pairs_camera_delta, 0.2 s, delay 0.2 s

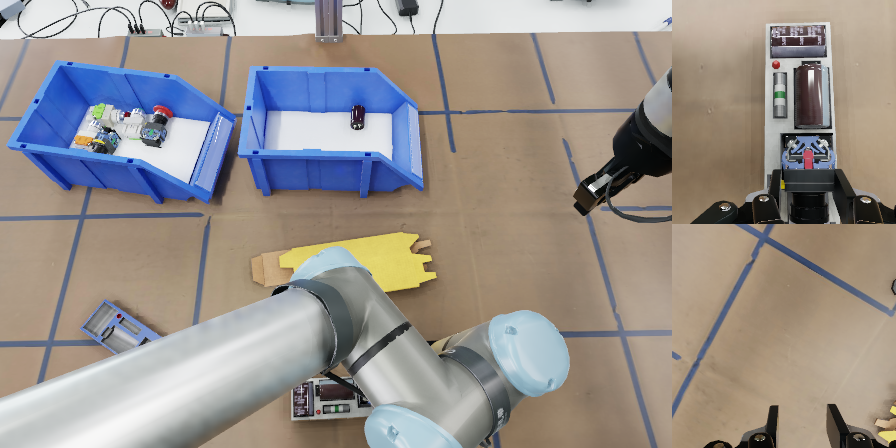R 355 -33 622, 0 45 90, -86 46 -23, 36. L 72 249 674, -35 43 83, -4 -89 44, 39. Camera 771, 0 -44 -90

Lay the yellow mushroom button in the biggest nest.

R: rotation rx=+0.0 ry=+0.1 rz=+0.0 | L: position x=+0 y=+3 z=+6 rotation rx=+0.0 ry=+0.0 rz=+0.0 grip=-17
